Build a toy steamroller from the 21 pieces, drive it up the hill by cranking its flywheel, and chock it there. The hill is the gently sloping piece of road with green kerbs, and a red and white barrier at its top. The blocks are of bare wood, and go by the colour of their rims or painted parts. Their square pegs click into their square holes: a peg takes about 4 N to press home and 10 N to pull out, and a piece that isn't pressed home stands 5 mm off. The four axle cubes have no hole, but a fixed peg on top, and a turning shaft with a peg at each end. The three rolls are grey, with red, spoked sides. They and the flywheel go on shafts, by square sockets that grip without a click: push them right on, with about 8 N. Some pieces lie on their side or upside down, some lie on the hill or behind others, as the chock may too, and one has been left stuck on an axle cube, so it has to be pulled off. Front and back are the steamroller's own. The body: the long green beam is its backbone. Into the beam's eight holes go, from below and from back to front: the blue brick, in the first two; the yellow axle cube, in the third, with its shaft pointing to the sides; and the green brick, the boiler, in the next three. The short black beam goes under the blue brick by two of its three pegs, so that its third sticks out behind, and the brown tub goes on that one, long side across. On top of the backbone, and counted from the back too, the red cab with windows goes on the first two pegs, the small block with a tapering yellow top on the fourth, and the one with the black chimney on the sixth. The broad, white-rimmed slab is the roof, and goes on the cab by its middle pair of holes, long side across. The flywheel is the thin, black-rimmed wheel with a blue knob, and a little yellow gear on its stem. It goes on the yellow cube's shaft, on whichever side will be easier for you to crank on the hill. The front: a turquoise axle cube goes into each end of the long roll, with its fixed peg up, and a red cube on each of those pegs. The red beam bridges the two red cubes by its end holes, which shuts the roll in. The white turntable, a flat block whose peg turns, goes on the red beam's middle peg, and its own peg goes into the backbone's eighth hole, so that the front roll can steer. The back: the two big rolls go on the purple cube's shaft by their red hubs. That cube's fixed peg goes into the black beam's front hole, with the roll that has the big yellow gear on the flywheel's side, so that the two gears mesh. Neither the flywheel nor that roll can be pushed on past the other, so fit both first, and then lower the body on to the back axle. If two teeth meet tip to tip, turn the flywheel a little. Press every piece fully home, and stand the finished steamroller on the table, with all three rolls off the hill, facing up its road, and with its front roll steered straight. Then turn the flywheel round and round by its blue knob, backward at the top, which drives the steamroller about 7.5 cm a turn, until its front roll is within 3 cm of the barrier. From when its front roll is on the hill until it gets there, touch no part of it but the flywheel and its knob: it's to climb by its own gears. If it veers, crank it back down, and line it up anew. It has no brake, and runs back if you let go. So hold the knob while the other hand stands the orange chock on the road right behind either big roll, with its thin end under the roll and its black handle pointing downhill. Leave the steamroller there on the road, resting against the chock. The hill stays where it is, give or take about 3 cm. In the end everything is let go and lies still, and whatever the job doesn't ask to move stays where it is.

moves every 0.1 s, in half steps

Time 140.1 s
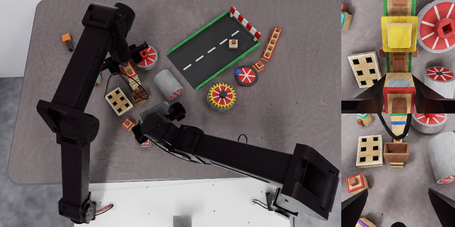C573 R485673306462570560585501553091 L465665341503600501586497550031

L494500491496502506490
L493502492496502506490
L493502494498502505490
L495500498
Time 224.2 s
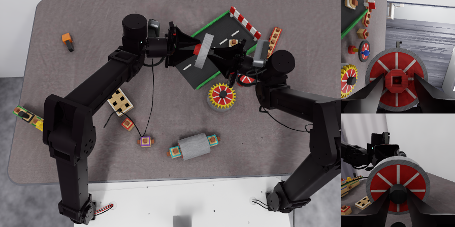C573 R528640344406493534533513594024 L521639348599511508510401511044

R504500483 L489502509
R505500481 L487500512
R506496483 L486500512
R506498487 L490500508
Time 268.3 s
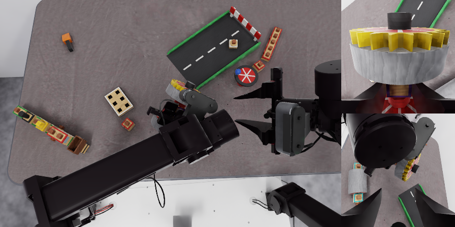C573 R537614291428563529492451587049 L504642300484577561590537477031

R547524524469564504500 L508568520459456469490
R547522524472564505500 L508568519458456470490
R548520524474564506500 L506564515458454472490
R550520523477564507500 L506562515460452471490
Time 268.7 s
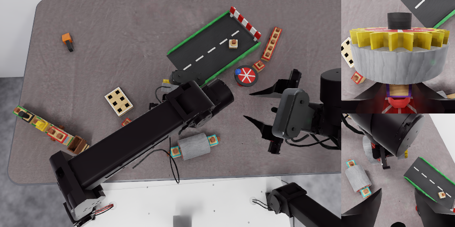C573 R546619295442569543530469590049 L504652307483590539598518501031

R551516520480566510500 L503562512458450472490
R551514520481566512500 L505562511458450472490
R553514519484568515500 L504562509459450473490
R554514517487568516500 L503562507459450473490
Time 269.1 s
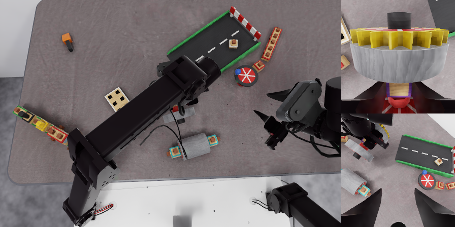C573 R556623298459573555566483573049 L503663313488598517594506532031

R554510515490568517500 L503562503462456475490
R555508514492566516500 L506562498465460478490
R553506513496562517500 L511560489474478483490
R548506511498558516500 L514556481482492488490
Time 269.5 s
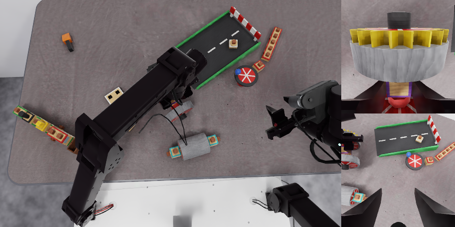C573 R566626299476574563591495541049 L502673317493600504586504552031

R536502509501546513500 L514536477487500490490
R529498508504534509500 L515516479487500490490
R518494508505520507500 L515504479487502490490
R507492506505508502500 L513502478488502492490
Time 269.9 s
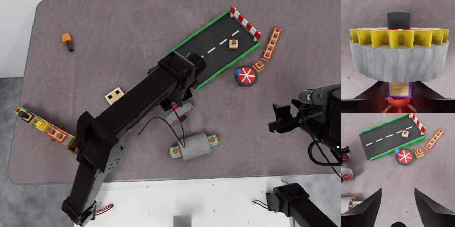C573 R570627299484574566597501523049 L502676317493600503585504552031

R502492506 L511502478488502492490
R502492506 L511502478488502492490
R500492506 L510502481491502493490
R500492506 L506500487492502497490
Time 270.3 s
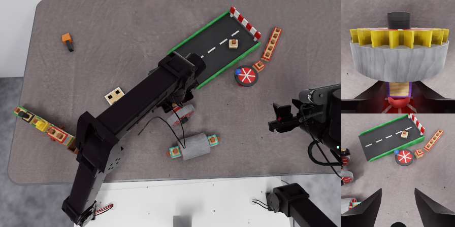C573 R570627300484573566598501522049 L503677314496600499586503552031

R502494504 L503498492
R501496502
hold
hold
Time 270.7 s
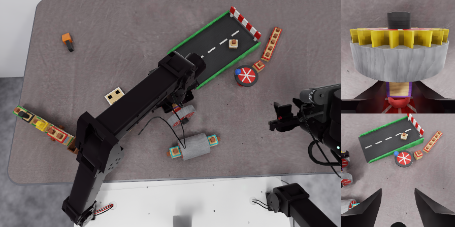C573 R570626300484572567598501522049 L504676314497600498586503551031

hold
L500508500
L500514500
L501514502
L501512502
L501512502
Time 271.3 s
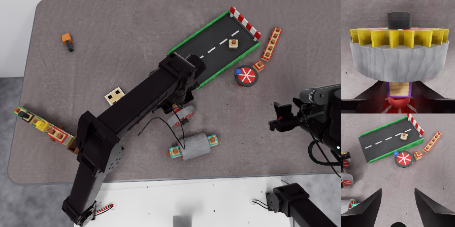C573 R570626300484572567598501522049 L504678314497600498586504551031

L500512500
L500508500
L501506502
L501504502
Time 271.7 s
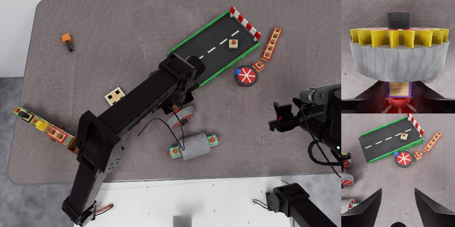C573 R570626300484572567598501522049 L504679314497600498586504551031

hold
hold
hold
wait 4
L497502499500500500526
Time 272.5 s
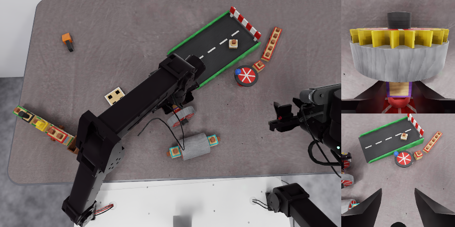C573 R570626300484572567598501522049 L504679314497600498586503551033

L497502499500500500526
L499500498500500500522
L500498500502500499505
hold
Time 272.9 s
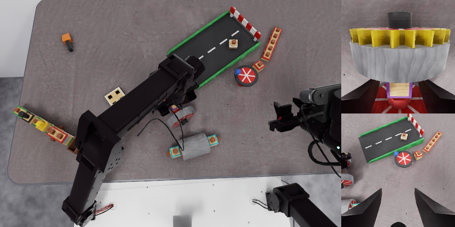C573 R570626300484572567598501522049 L504679314498600498586503551056

hold
hold
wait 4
L502468504
L505436507
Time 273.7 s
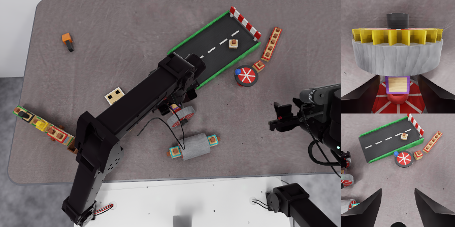C573 R570626300484572567598501522049 L505675315499600500586501551056

L487414505501510497500
L462416498500522496500
L441430498506538489500
L432444502511546485500
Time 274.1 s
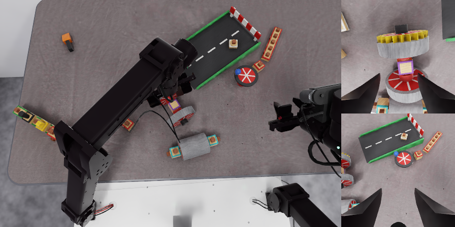C573 R570626300484572567598501522049 L497660315503600503593496538056

L432466497517554484500
L434480492521556483500
L436488487524558484500
L438494484527556487500
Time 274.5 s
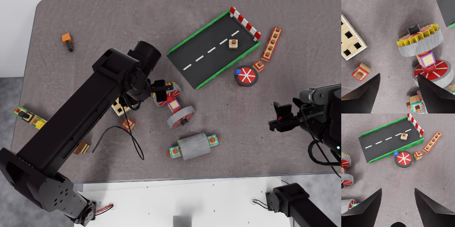C573 R570626300484572567598501522049 L482657311514598512599486505056

L439506477530556490500
L444510473534556493500
L449516471536554494500
L452520468537552496500
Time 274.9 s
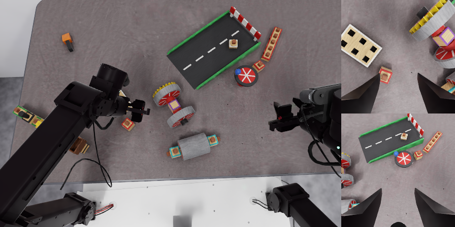C573 R570626300484572567598501522049 L468660304522594525595486471056

L456530466539552499500
L460536466540550503500
L476548477534542504500
L487554490529536503500
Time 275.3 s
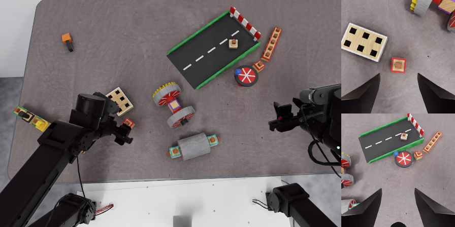C573 R570626300484572567598501522049 L459671296526590536584498446056

L504550505521522498500
L514542514511512495500
L516516517508506493500
L513500510506504493500
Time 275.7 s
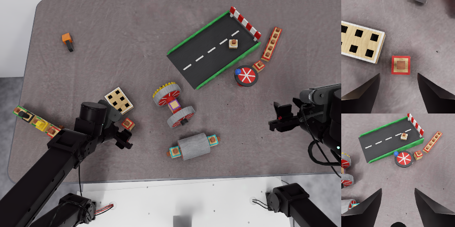C573 R570626300484572567598501522049 L459678297527588539580502441056

L511492506504504494500
L510494504502502495500
L510494504502502495500
L509492505502502495500
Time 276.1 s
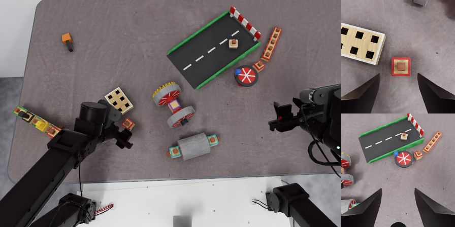C573 R570626300484572567598501522049 L460678297528588540580502440056

L508494503
L505496502
L503496501
hold
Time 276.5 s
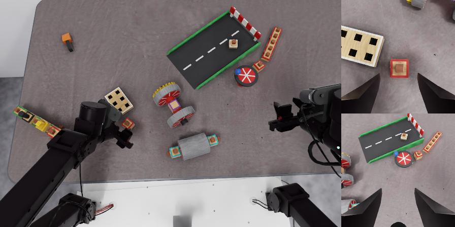C573 R570626300484572567598501522049 L460678297529587540580501440056

hold
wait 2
L504516505
L510528509499502498500
L509526507
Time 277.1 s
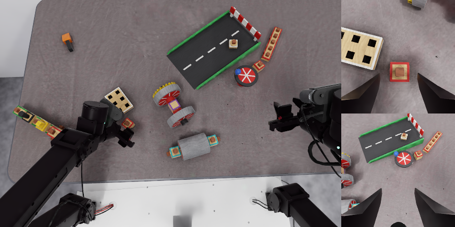C573 R570626300484572567598501522049 L461680298530587539580500439056

L507522506
L507520506
L505520502
L503518503
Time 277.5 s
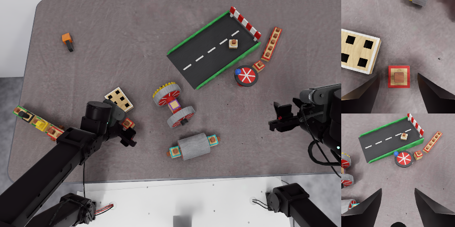C573 R570626300484572567598501522049 L462683299531587539579500439056

L503518503
L501514502
L501512502
L501514502
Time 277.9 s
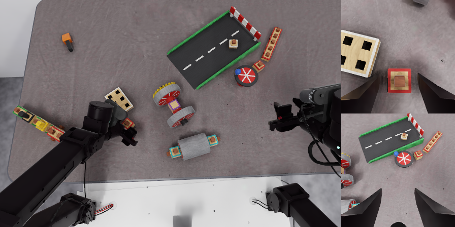C573 R570626300484572567598501522049 L463686300531586540579500439056

L500512500
L500508500
L499504498501500502460
L498504496501500502460
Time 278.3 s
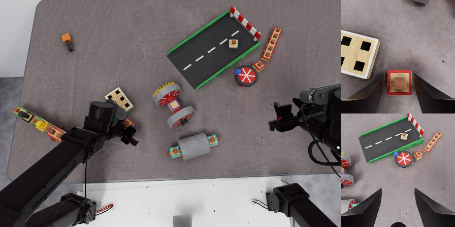C573 R570626300484572567598501522049 L463686301531586540579500439037

L498504496501500502460
L497504499499500503470
L497504499499500503470
L497504499499500503470
L497504497
L497504497
L499504498
hold
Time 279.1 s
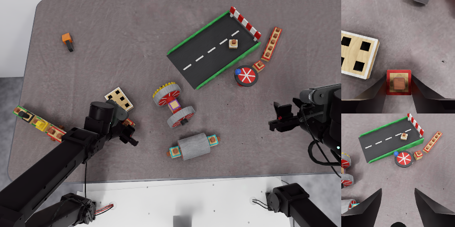C573 R570626300484572567598501522049 L463686301531586540579500439031

hold
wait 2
R528500504500512500500 L500468500
R554500510500524500500 L499434503
R573500509500532500500 L527404524501506497490
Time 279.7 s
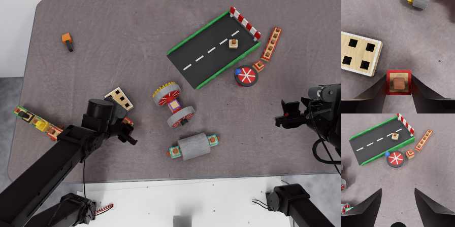C573 R578626301492572568599500511049 L463680301529587539579501438031

R580500504500536500500 L553394541501514497490
R565498502500530500500 L578410548498518496490
R549498498501522502500 L589428550497520499490
R525500498501510502500 L603446547497522499490
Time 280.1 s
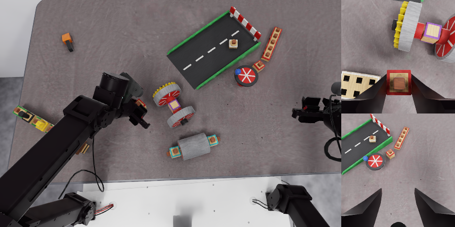C573 R590626302506572569600500492049 L478664311534587535571501429031

R506500500 L608452547499522498490
L615464540498522496490
L620472535499522498490
L625486525499522498490
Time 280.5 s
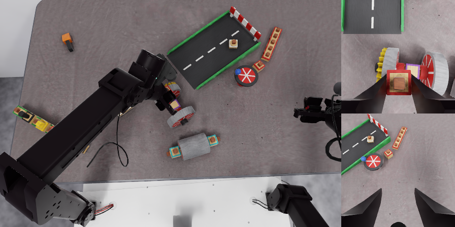C573 R590626302506572569600500491049 L500659319538588529559501419031

L626496518499522498490
L626510507499522498490
L626518501499522498490
L624528491499522498490
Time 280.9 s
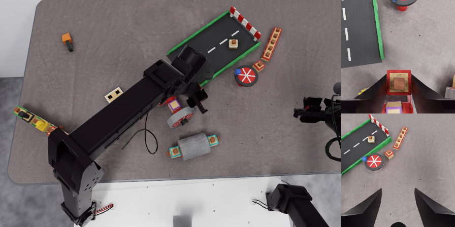C573 R590626302505572569600500492049 L524662321542588523546501411031

L621534485498520496490
L618544476499520498490
L613550469499520498490
L597556467499518498490
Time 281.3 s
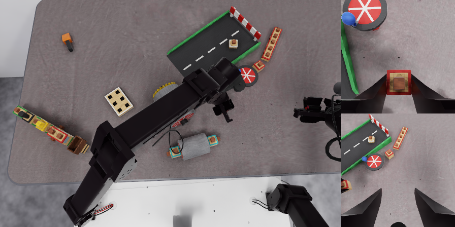C573 R590626302505572569600500492049 L546672316544588517534501406031

L582562469498514496490
L549556487500508496490
L523548499502502495490
L510528504501500493490
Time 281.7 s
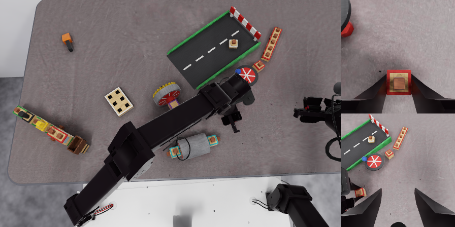C573 R590626302505572569600500492049 L553684311544589514529501404031

L507518508
L509508507
L509504505
L506506504
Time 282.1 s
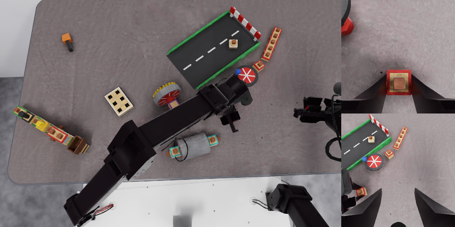C573 R590626302505572569600500492049 L553686313545588515529502404031

L505506502
L507502501
L507500501
L505498502
L505500502
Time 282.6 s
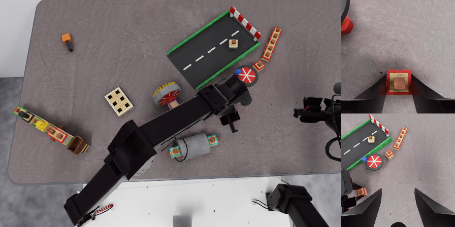C573 R590626302505572569600500492049 L553686313545588515529502404031

L505500502
L506500500
hold
hold
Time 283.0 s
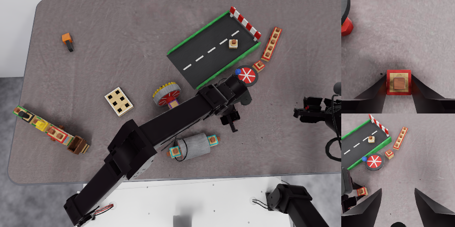C573 R590626302505572569600500492049 L554686313546587515529501404031

hold
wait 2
L500498500500500500514
L500498500500500500514
L500498500500500500512
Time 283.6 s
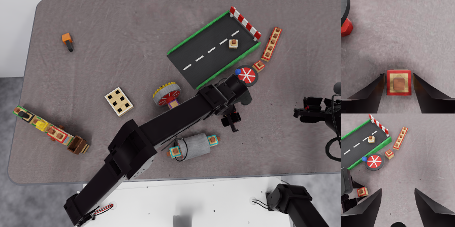C573 R590626302505572569600500492049 L554686313546587515529501404043

hold
hold
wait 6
L488468498
L478436494
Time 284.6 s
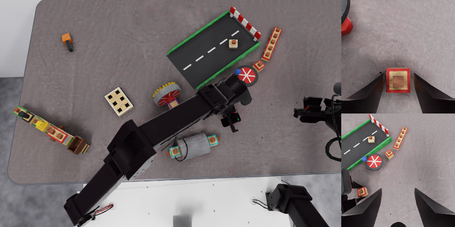C573 R590626302505572569600500492049 L553684312546588514529500404043

L451410511507508506540
L430408530512514513540
L408424546515520520528
L398438548516524524509
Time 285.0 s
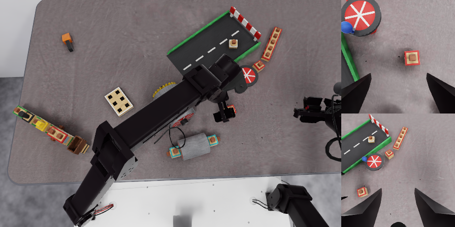C573 R590626302505572569600500492049 L541667318542589516521508403083

L395444540516528524500
L394444537514530524500
L392446531514532524500
L389448525512534525500
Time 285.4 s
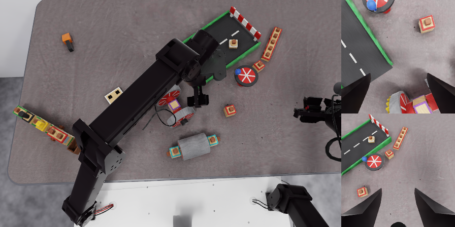C573 R590626302505572569600500492049 L521657326532593518502518402084

L387458520511534526500
L384464517509536527500
L380474514507538527500
L381482510504540526500
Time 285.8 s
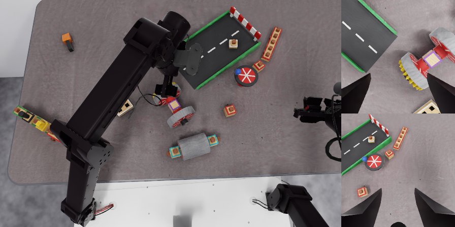C573 R590626302505572569600500492049 L500650330522596516478521405084

L382498507502542525500
L384510506500542526500
L387526503497544525500
L388534500496544523500
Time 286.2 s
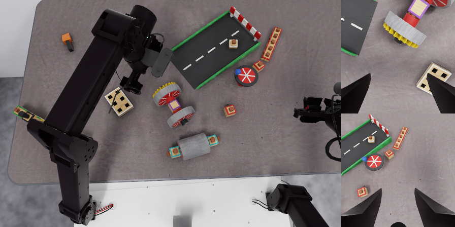C573 R590626302505572569600500492049 L478653332512599511454515413084

L393544496495544519500
L398550494494544517500
L402556486493544514500
L402558482493544514500
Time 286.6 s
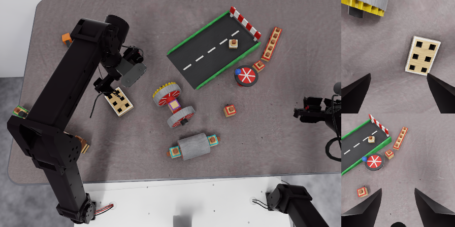C573 R590626302505572569600500492049 L459663331505600504432506427084

L417562477491538510500
L433566478493532509500
L464562485496520506500
L486554493499512503500
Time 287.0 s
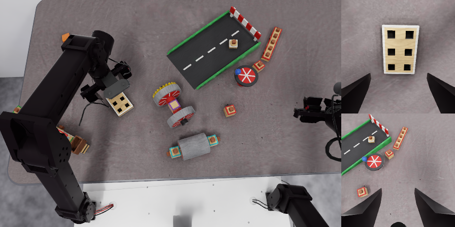C573 R590626302505572569600500492049 L448676328501600500422501438084

L497530497
L496512495
L498502494
L497502493
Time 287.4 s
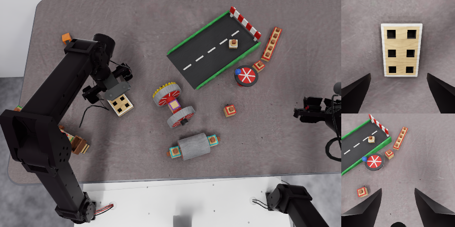C573 R590626302505572569600500492049 L449678328501600501421502439084

L496502491
L496502491
L498500494
hold
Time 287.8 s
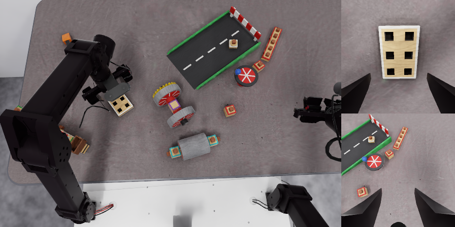C573 R590626302505572569600500492049 L448678327501600500420500440084

hold
hold
hold
L499514503
L499528503
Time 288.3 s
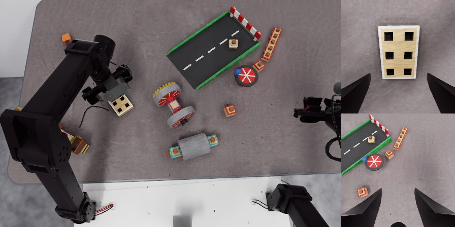C573 R590626302505572569600500492049 L448679327501600499420500440084

L499530503
L501528502
L501524502
L501522502
